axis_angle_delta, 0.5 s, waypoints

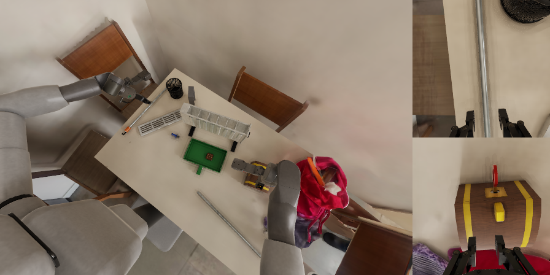R 497 -347 145, 3 -7 -100, 97 24 1, 24. L 516 375 62, 31 -1 -95, -1 -100 0, 30. Camera 353 -161 871, 22 16 -96, 58 -81 0

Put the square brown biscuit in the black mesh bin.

right position: -0.4 -1.3 0.7; rotation: 0.31 -0.27 0.91 0.5; gripper: 2.3
left position: 0.0 0.0 0.0; rotation: 0.57 -0.47 -0.67 0.4; gripper: 3.0
